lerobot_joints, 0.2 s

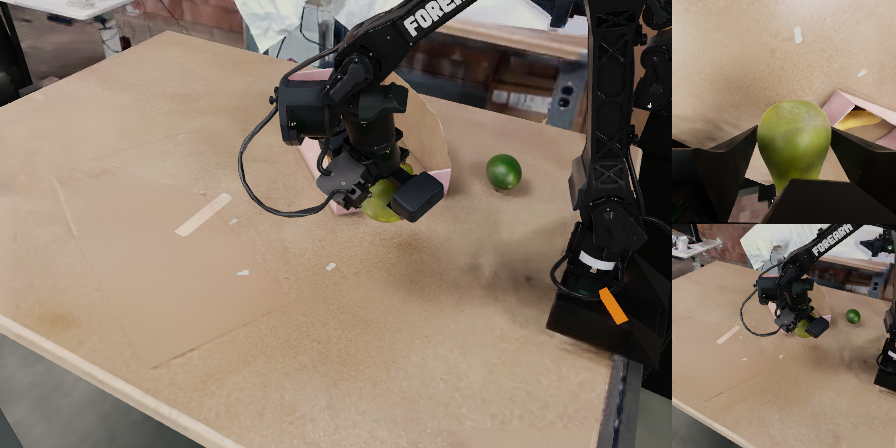R joints 17 105 63 -56 20 -50, 285 25 103, -2 -37 -93, 93 -34 12, 72. Camera 37 638 579, 37 -69 -63, -87 -49 3
{"j1.pos": 16.9, "j2.pos": 104.8, "j3.pos": 63.4, "j4.pos": -55.7, "j5.pos": 19.9, "j6.pos": -50.2, "grip.pos": 90}

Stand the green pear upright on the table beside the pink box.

{"j1.pos": 21.9, "j2.pos": 107.0, "j3.pos": 64.4, "j4.pos": -58.2, "j5.pos": 21.8, "j6.pos": -45.2, "grip.pos": 38}
